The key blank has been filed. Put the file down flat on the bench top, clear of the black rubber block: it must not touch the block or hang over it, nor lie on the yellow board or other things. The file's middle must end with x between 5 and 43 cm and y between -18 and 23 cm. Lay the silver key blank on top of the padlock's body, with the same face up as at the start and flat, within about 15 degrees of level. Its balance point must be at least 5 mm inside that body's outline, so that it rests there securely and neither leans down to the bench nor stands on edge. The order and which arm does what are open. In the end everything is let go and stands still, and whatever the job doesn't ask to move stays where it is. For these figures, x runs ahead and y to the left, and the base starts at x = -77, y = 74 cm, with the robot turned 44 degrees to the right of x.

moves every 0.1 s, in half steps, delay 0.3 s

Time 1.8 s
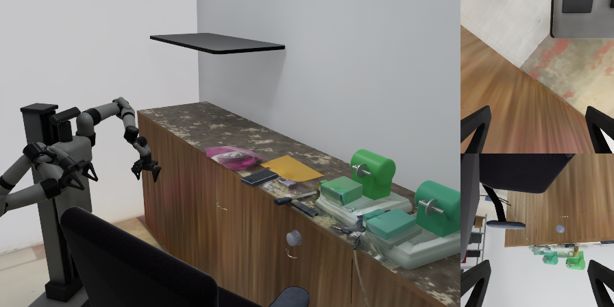C519 R361675658575560473533501594089e265694651 L397716761499600500405499532089e355638830

R500460500e502460506 L508460504e509454501
R501460502e501460508 L505458503e511452503
R500450500e502456506 L503458503e509452501
R501460502e502460506 L505458503e511452501
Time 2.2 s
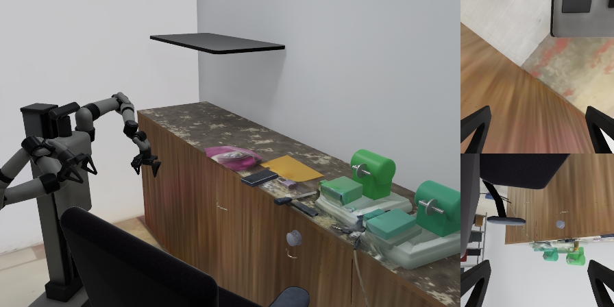C519 R361668658575561474533500594089e265687651 L397709761498600500405498532089e355632830

R501460502e501458508 L503458503e511450503
R500450500e500456506 L503458501e511450501
R499452498e501454504 L505456503e507452502
R500460500e502460506 L507458502e509454501
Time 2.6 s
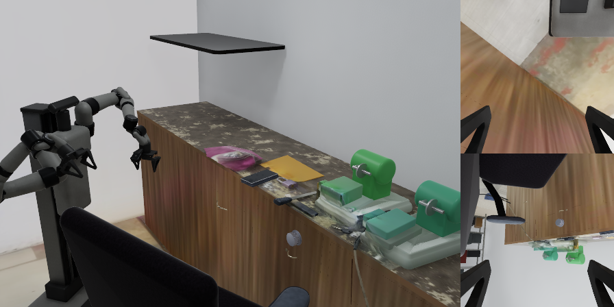C519 R361662658575561474533499594089e265680651 L397703761497600501405497532089e355625830

R500458500e502458506 L505460503e511452501
R500450500e501454504 L506454500e509452501
R500460500e502460506 L508456499e511454501
R501462502e501458508 L503460501e513452502
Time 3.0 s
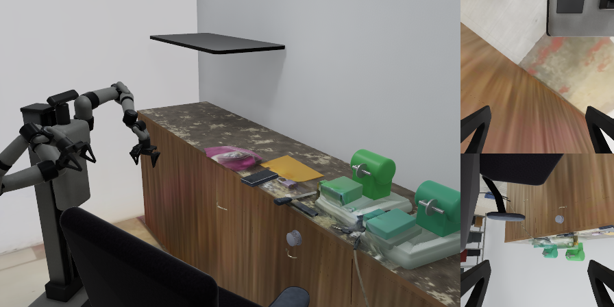C519 R361655658575561474533500594089e265673651 L397696761497600501405497532089e355618830

R500450500e502454506 L504456501e509450501
R499450498e501454504 L504454499e506452500
R499460498e501460504 L506458500e509454501
R500460500e500458506 L504458501e509454501
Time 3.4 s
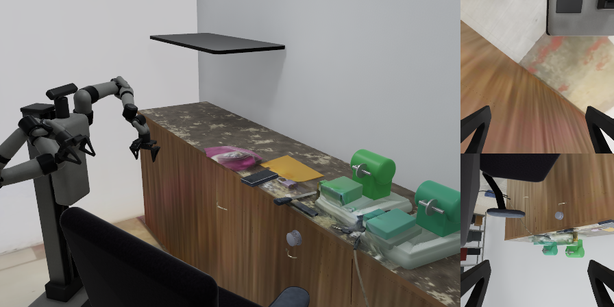C519 R361648658575561474533500594089e265666652 L397689761497600501405497532089e355611830

R500452500e501454504 L506456500e507452502
R500460500e501460504 L508458499e509454501
R501460502e502458506 L505458503e511452503
R500450500e501454504 L504458501e509452501
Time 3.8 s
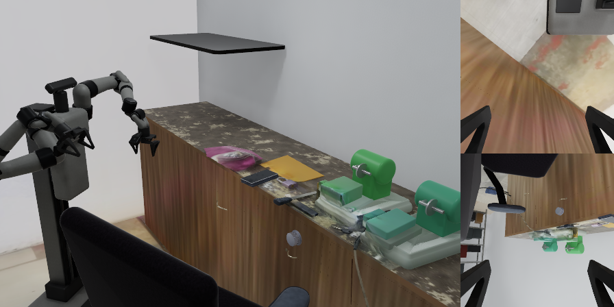C519 R361640658575560473533500594089e265659651 L397681761498600501405498532089e355604830

R500458500e502460506 L506458500e511454501
R500460500e502458506 L505458503e511452503
R500450500e502456506 L503458501e509452501
R501460502e502460506 L506458500e511452501
